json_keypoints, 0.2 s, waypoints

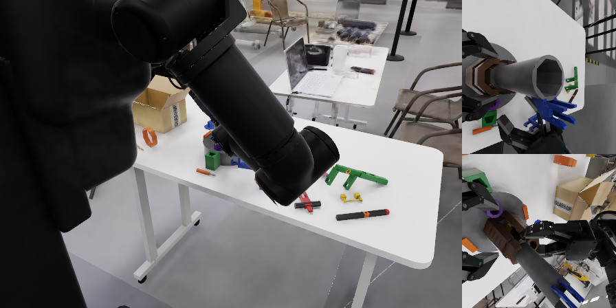R 444 3 127, 71 55 -45, 71 -48 52, 68. L 504 68 148, 7 -71 -71, -100 -10 0, 60. Camera -345 -555 631, 70 48 -52, 56 -83 -1
{"right": {"points": [358.9, -62.0, 180.9, 412.6, 24.3, 103.5, 474.4, -17.5, 149.5]}, "left": {"points": [495.6, 152.8, 232.4, 464.5, 64.1, 147.7, 544.2, 72.1, 148.0]}}

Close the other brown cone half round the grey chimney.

{"right": {"points": [358.7, -62.0, 180.9, 412.3, 24.4, 103.4, 474.4, -17.6, 149.6]}, "left": {"points": [496.0, 149.9, 232.3, 485.8, 63.1, 148.0, 524.2, 67.0, 148.1]}}
